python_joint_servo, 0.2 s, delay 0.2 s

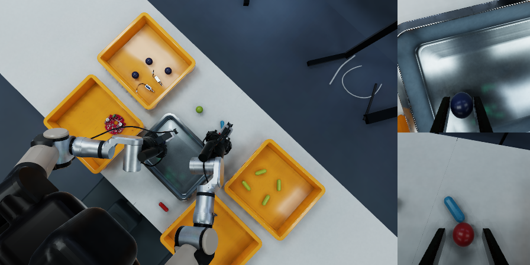R joints -61 -18 43 -52 -19 42 -53, 512 -72 23, 54 13 -83, 23 -97 0, 55. L joints -29 30 -40 -107 13 76 49, 303 104 29, 33 -9 -94, -27 -96 0, 33. Camera 410 -26 1190, 4 4 -100, 70 -72 0
right.servo_j([-1.063, -0.322, 0.752, -0.910, -0.330, 0.736, -0.920])
right.gripper.move(0.055)
left.servo_j([-0.505, 0.527, -0.693, -1.875, 0.219, 1.330, 0.858])
left.gripper.move(0.033)

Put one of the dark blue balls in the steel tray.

right.servo_j([-1.075, -0.306, 0.756, -0.860, -0.339, 0.704, -0.936])
right.gripper.move(0.025)
left.servo_j([-0.503, 0.523, -0.698, -1.856, 0.214, 1.313, 0.859])
left.gripper.move(0.043)
